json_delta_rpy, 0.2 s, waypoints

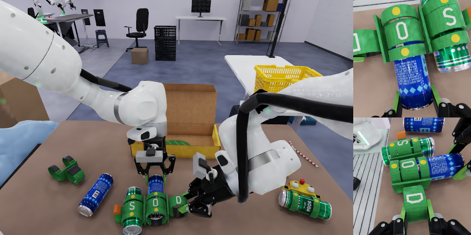R 258 -17 43, 1 78 -63, 100 -1 -1, 34. L 349 77 31, -36 -3 -93, -7 100 -1, 54. Camera -113 2 595, 84 1 -54, 2 -100 1

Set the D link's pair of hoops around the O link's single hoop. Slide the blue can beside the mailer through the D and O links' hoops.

{"right": {"position": {"x": 1.3, "y": -0.3, "z": 0.4}, "rotation": {"roll": -0.1, "pitch": 0.0, "yaw": -0.3}, "grip": 0.00}, "left": {"position": {"x": -8.2, "y": -1.1, "z": 0.3}, "rotation": {"roll": -0.2, "pitch": 0.2, "yaw": 0.0}, "grip": 0.15}}
